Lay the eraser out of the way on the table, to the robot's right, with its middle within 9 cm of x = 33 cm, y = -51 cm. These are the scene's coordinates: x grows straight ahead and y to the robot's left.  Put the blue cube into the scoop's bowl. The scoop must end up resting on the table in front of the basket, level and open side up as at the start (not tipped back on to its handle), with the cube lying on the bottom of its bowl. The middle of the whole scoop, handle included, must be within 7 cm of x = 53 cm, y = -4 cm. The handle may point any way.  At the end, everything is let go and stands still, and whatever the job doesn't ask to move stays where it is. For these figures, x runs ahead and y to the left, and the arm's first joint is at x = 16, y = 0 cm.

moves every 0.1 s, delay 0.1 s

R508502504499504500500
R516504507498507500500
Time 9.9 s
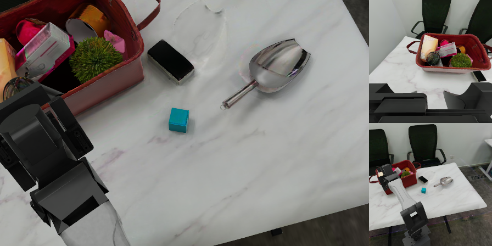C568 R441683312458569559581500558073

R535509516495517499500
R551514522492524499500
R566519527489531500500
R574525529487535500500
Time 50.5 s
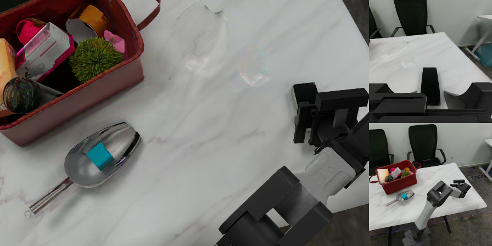C568 R572731348492554584600500510074

R493452452
R486468460500498503500
R482484469498497506500
R480499481497497507500
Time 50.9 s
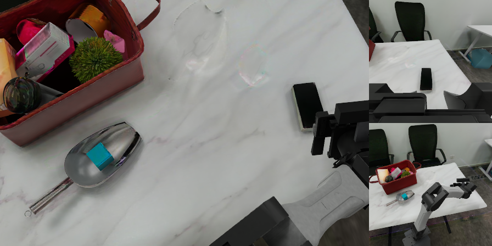C568 R576714336497551586600494507074

R482506488497497507500
R485504492499498506500
R488502494500498504500
R489502495500498504500
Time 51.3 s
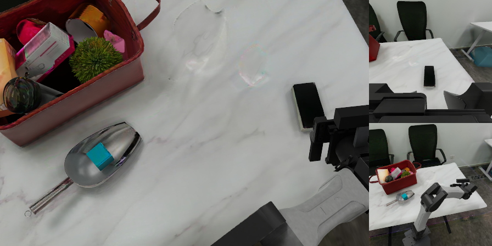C568 R573714334494553585600498509074

R491501495500499503500
R493500495
R495499497
R498498499
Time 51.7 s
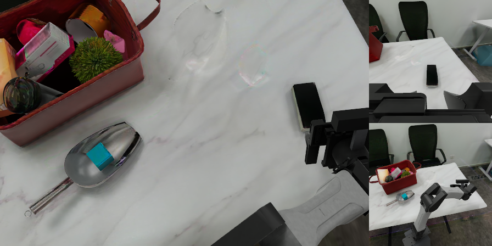C568 R571715332491553584599501510074

hold
hold
hold
hold
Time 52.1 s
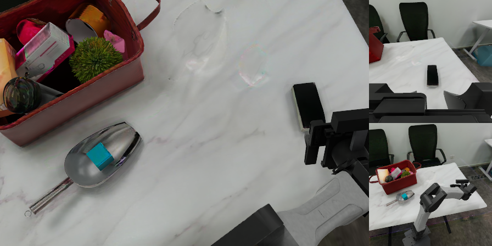C568 R571714332491553585599501510074

hold
hold
hold
hold
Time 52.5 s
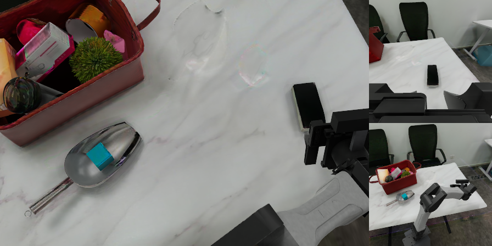C568 R571714332491553584599501510074

hold
hold
hold
hold
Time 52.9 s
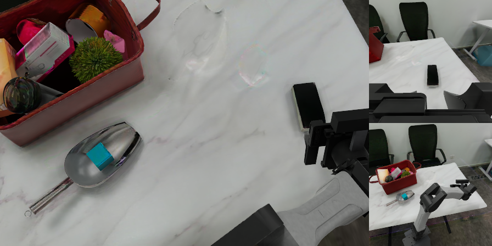C568 R571714332491553584599501510074

hold
hold
hold
hold
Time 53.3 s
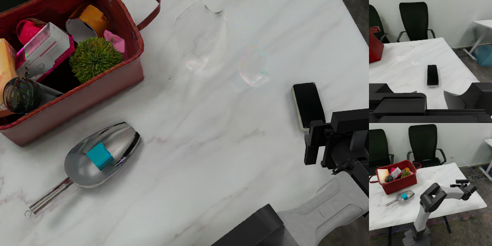C568 R571714332491553584599501510074

done
